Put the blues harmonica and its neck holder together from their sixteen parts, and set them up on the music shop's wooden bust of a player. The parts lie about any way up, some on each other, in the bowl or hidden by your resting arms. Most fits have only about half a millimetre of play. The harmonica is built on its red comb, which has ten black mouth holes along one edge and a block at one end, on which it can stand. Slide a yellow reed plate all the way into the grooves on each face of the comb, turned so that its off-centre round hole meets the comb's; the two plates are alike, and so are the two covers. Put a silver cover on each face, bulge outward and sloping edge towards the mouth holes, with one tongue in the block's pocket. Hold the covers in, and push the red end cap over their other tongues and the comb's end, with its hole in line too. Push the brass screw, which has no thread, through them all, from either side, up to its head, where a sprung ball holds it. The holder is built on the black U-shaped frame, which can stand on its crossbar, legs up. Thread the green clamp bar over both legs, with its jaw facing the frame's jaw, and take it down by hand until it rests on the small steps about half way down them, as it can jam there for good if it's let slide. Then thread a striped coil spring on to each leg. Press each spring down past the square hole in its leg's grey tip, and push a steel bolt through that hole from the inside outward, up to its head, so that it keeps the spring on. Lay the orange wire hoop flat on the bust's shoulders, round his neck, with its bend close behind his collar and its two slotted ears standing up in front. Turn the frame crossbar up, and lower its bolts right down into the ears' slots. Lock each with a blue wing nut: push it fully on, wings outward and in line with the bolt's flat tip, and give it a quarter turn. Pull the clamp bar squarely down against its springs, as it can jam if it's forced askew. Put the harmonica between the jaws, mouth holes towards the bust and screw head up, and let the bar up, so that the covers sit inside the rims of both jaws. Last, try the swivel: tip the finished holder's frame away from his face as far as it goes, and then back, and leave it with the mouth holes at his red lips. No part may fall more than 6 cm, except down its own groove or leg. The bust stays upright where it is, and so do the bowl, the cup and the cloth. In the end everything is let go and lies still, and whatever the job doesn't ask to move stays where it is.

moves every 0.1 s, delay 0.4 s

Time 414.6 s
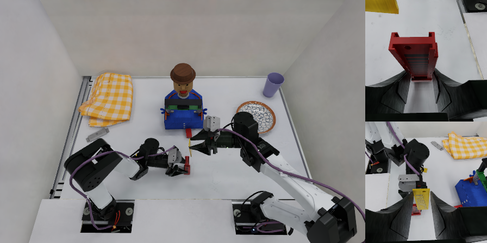C558 R503669334402517510509494599030 L502720330596527496496501400040

R498512488494494499490
R498504492496496500490
R498501495498497500490
R499501497
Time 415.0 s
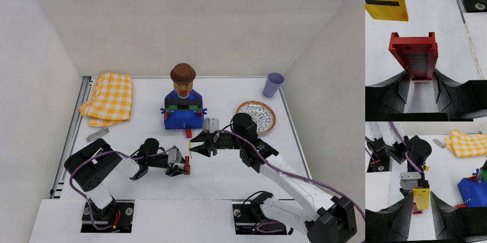C558 R503672333402519508507496600030 L502720330596527496496501400040

hold
hold
hold
hold
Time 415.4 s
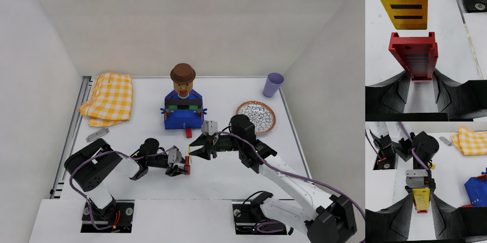C558 R503674330402519503503499600030 L502720330596527496496501400040

R502496501500501502490
R503491501500500504490
R505489501501500506490
R506485501502500507490
R507483502504501508490
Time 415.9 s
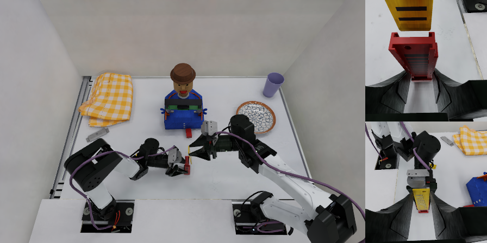C558 R502674330402520502502500600030 L502720330596527496496501400040

R507481502505501509490
R507483505505502508490
R507486507505504507490
R501487507505503505490
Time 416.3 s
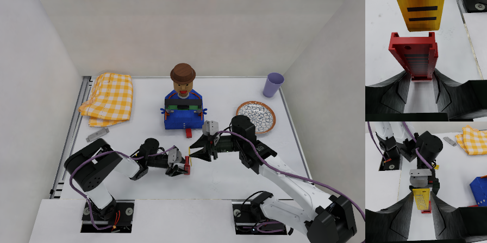C558 R503674329402517500501504600030 L502720330596527496496501400040

R495488505505502504490
R494488504505502504490
R493491504504501503490
R492493504504501502490
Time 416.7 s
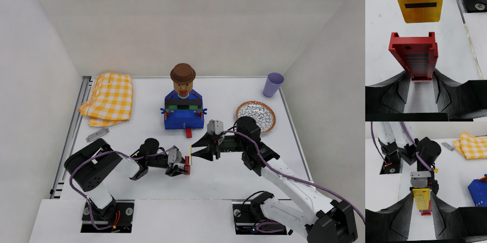C558 R505672329401512502502503600030 L502720330596527496496501400040

R492495505504502502490
R494497506503502502490
R497497508504504502490
R499499509503504502490
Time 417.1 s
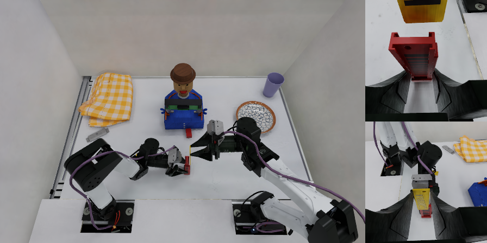C558 R503671328401510500500502600030 L502720330596527496496501400040

R501501509503505501490
R501500509503504501490
R500498509503504501490
R500497509503504501490
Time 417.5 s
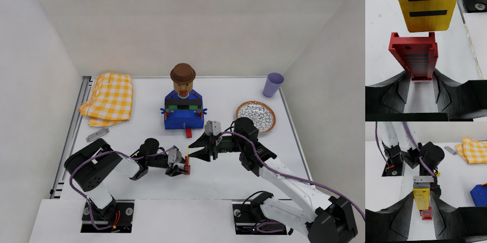C558 R502671328400510499499502600030 L502720330596527496496501400040

R500497509503504501490
R501497509503504501490
R501497509503504501490
R501497508503504501490
R500498506503503501490
R500499504
R500499502
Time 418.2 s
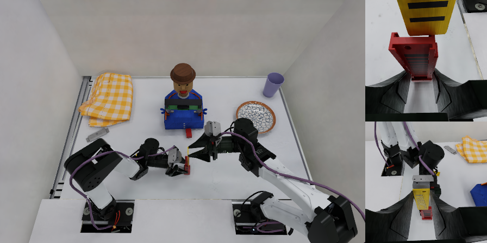C558 R502672328400510499499502600030 L502720330596527496496501400040

hold
hold
hold
hold
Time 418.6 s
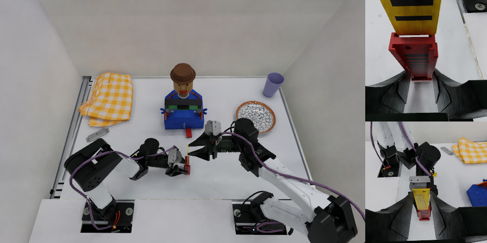C558 R502671329400509502502500600030 L502720330596527496496501400040

R501500500
R502500501
R502500501
R502500501
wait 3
R501501499
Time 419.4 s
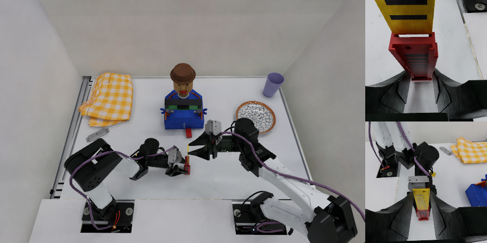C558 R502671330400509503503500600030 L502720330596527496496501400040

R500502499
R500503498
R500504498
R500504499
R500504499
R500505499
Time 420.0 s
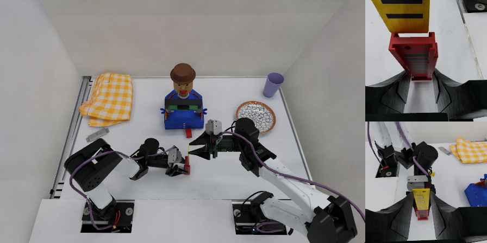C558 R502671330400509503503500600030 L502720330596527496496501400040

R500505500
R500504500
R500504500
R500504500
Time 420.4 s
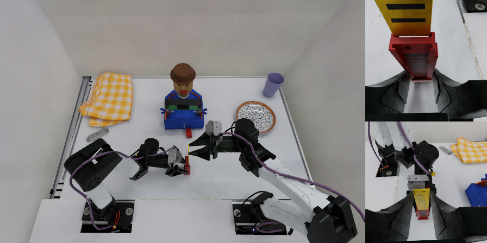C558 R502672330400509503503500600030 L502720330596527496496501400040

R500503500
R500503500
R500503500
R500502500
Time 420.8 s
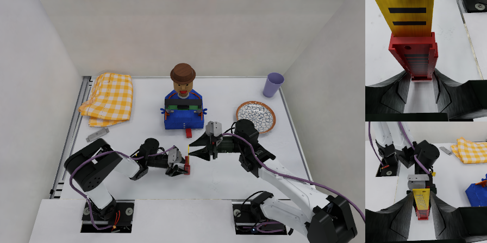C558 R502673330400509502502499600030 L502720330596527496496501400040

hold
hold
hold
R499502501500500500490
R499503502502500501490
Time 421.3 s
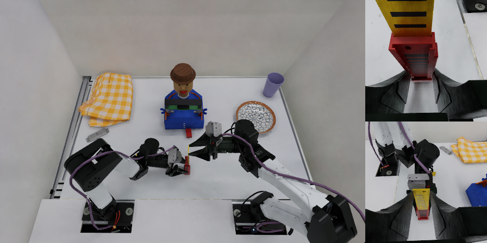C558 R502673330400509502502499600030 L502720330596527496496501400040

R499507502
R499509502503500502490
R499511502504500503490
R499513502504500503490
R498514502504500503490
R498513502504500503490
R498514502504500503490
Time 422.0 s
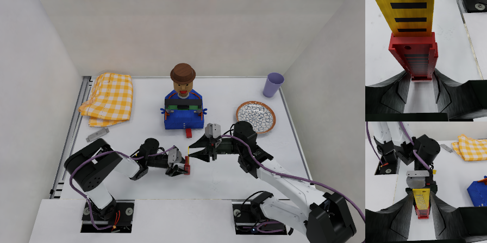C558 R502677330400509502502500600030 L502720330596527496496501400040

R498514502504500503490
R499513502504500503490
R499510502504500503490
R499507502503500503490
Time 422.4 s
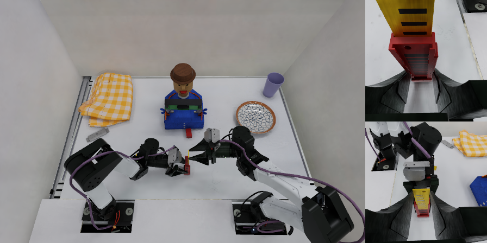C558 R502685330400509503503500600030 L502720330596527496496501400040

R499505502502500502490
R499503501
R499502501
R500503500500500501490
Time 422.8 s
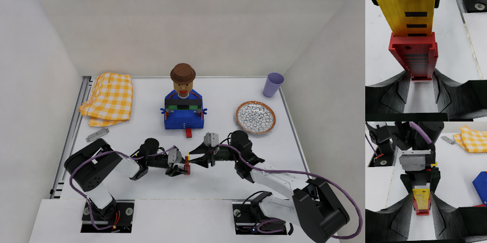C558 R502692330400509503503499600030 L502720330596527496496500400040

R500505500
R500505500
R500503500
hold
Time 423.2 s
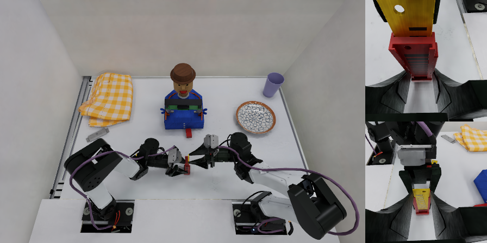C558 R502694330400509503503499600030 L502720330596527496496500400040

hold
hold
hold
R500499500499500500528
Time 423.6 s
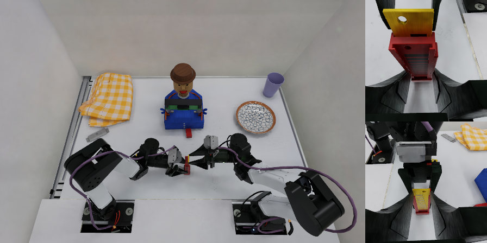C558 R502696330400509503503499600030 L502720330596527496496500400040

R500500500499500500528
R500499500499500500527
hold
hold
hold
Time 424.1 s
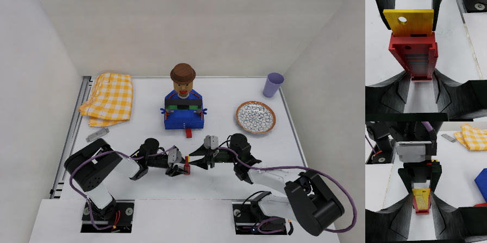C558 R502696330400508503503499600042 L502720330596527496496500400040

hold
hold
hold
hold
hold
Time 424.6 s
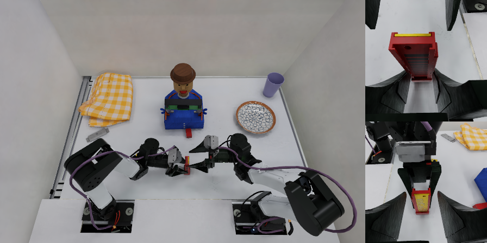C558 R503696330400508503503500600057 L502720330596527496496500400040

L500500500500500500529
L500500500500500500529
L500500500500500500528
hold
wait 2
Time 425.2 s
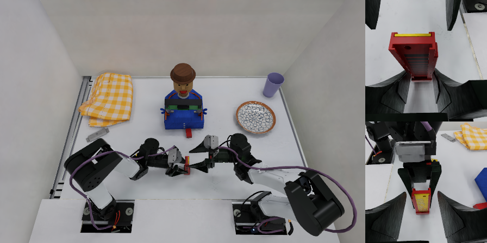C558 R503696330400508503503500600057 L502720330596527496496500400053

hold
hold
hold
hold
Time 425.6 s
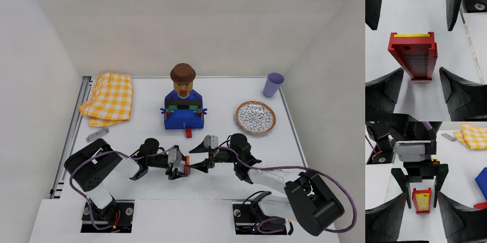C558 R503696330400509503503501600057 L502720330596527496496500400068

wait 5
R513498501501500500505 L495499500
R526497501501500500505 L491498500
R523483513517502501500 L487497499
R513474520532503501500 L485495498
R498467528547504501500 L484494497
R490460537558507502500 L485495496
R489456542565512502500 L485497498500502500500
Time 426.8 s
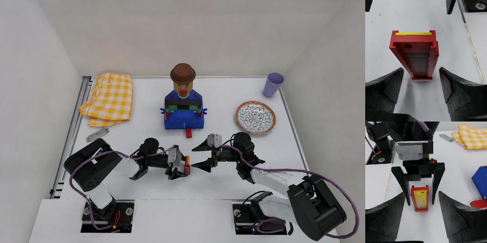C558 R507693332400507505505498600061 L502721330596527497497500400068

R488454545570516503500 L486498499499502501500
R492453542568518504500 L488499502499501502500
R496451539565520505500 L489499504499500502500
R499460528548516505500 L492499507500499502500
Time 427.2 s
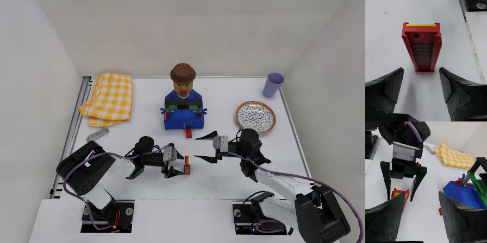C558 R508684338401503510508460591061 L497719332596527499499500400068

R501468519532512504500 L494497510501499502500
R502478512519508503500 L495495512501498502500
R501485509511506503500 L496492516502498502500
R501490507507505502500 L496490519503497502500
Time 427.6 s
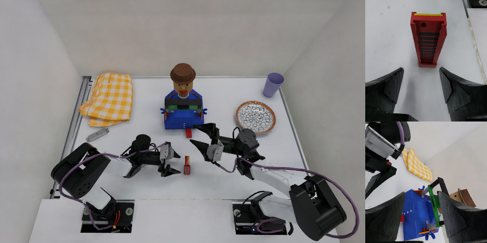C558 R505674348402493519516417553061 L494719333596529500501499400068

R500493507505505502500 L495490520503496502500
R500496506503504501500 L493491521502495503500
R500498504 L491491522502494504500
R500499503 L489490527501493506500
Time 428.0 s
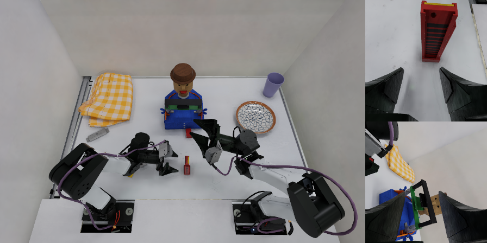C558 R505669350403488522520409536061 L491720335595532503504497400068

L487489530501491507500
L481486535499488513500
L475485537496484518500
R500502499 L466487525492484531500
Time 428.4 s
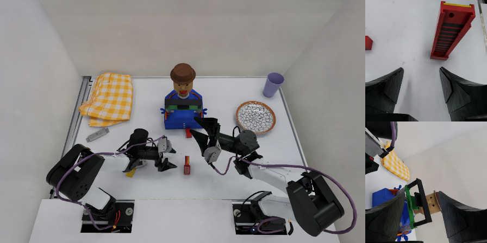C558 R505668352404486525522408531061 L489719340593535507508497400068

R500502499 L458494511488484543500
R500501499 L441509484484490557500
L427522462480496566500
L414528444478504570500
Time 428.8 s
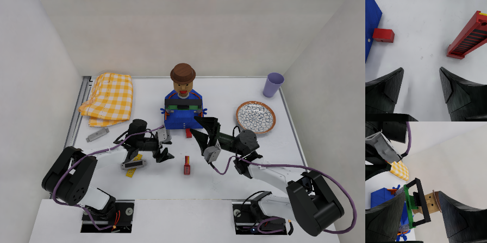C558 R505667352405486526522408531061 L485714351588545517520497402068

L406526439477510571500
L418524449480511558500
L435520462484511545500
L458510479491508528500
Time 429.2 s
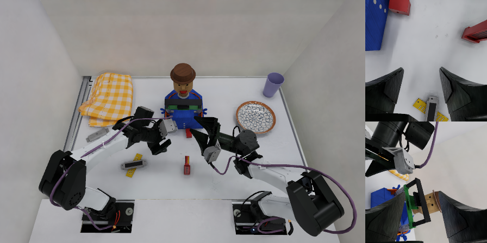C558 R505667352405486526522408531061 L474711352558579520531502405068

L475504489495506516500
L486500494497504509500
L491500495498503506500
L493500495497503505500
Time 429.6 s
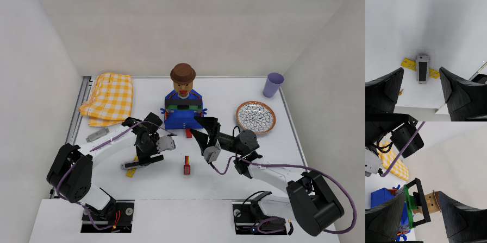C558 R505667352405486526522408531061 L454719340511599502522499403068

L494500495497502504500
L495500495497502504500
L497500497498501502500
hold
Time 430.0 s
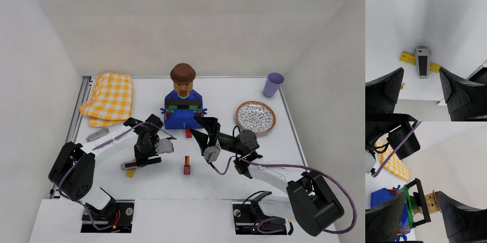C558 R505667352404486526522408531061 L451719339504600501520500402068

hold
L501499502
L502499502
L502499502
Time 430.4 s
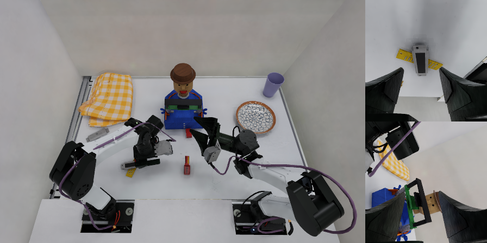C558 R505667352404486525522408532061 L450720338501600498518498402068

L502499502
L501499502
hold
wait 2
L500503502501500501480
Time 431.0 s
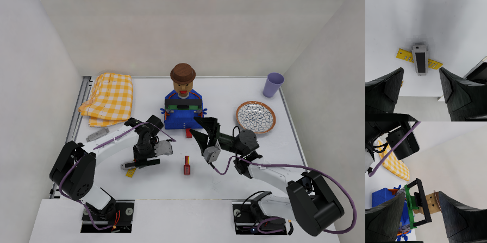C558 R505668352404486525522408532061 L450719338501600498518498402068

L500507503502500501480
L501509503502500501486
L501510502
L500511500
L499512498
